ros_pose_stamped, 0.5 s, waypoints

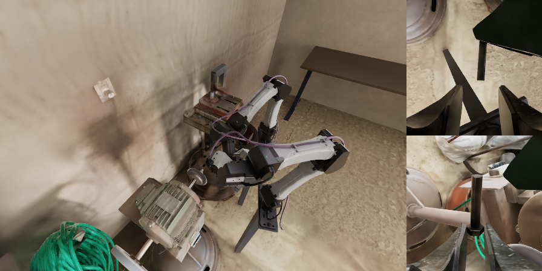R 216 175 1144, -24 83 -50, 51 55 66, 14. L 188 214 1195, 45 -40 -80, -33 -90 26, 30. Camera 223 581 1834, 14 -66 -73, -98 -21 0
right_pose: {position: {x: 0.2161, y: 0.1747, z: 1.1441}, orientation: {x: -0.180, y: -0.847, z: -0.441, w: 0.237}}
right_gripper: {position: 0.0144}
left_pose: {position: {x: 0.1877, y: 0.2136, z: 1.1946}, orientation: {x: 0.939, y: -0.128, z: 0.265, w: 0.177}}
left_gripper: {position: 0.0304}

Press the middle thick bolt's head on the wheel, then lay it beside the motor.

right_pose: {position: {x: 0.2096, y: 0.1734, z: 1.1438}, orientation: {x: -0.172, y: -0.847, z: -0.438, w: 0.247}}
right_gripper: {position: 0.0000}
left_pose: {position: {x: 0.1833, y: 0.2089, z: 1.1878}, orientation: {x: 0.939, y: -0.126, z: 0.262, w: 0.183}}
left_gripper: {position: 0.0309}
